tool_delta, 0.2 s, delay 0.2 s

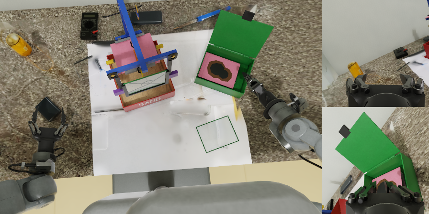R 311 917 347, -31 51 80, 63 74 -23, 21. L -389 904 218, -10 24 96, 91 41 -1, 79. Camera 1044, 0 97 24, 100 0 0

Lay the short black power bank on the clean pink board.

R500500500500500500501 L475502503515479476505
